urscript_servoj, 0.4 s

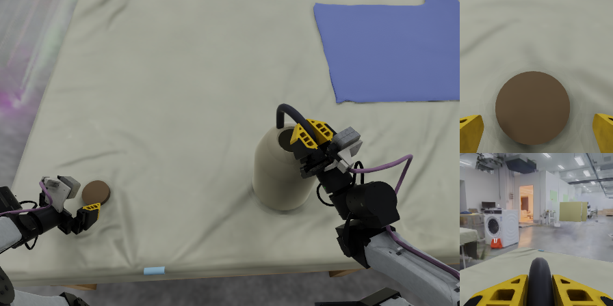R joints 22 72 23 66 -8 2, 336 -151 310, 83 48 30, 50 -87 1, 18. L joints 37 93 32 -6 51 60, 296 368 43, 66 -48 -57, -58 -82 3, 82. Camera 5 13 822, 47 -3 -88, -2 -100 2
servoj([0.3758, 1.2493, 0.4057, 1.1562, -0.1381, 0.0378]) # right
rq_move(207) # right
servoj([0.6419, 1.6302, 0.5523, -0.0988, 0.8988, 1.0472]) # left
rq_move(33) # left

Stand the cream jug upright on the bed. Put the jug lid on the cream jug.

servoj([0.3586, 1.2609, 0.3224, 1.2967, -0.1566, 0.0554]) # right
rq_move(255) # right
servoj([0.6089, 1.7308, 0.5315, 0.0652, 0.8710, 1.0072]) # left
rq_move(32) # left
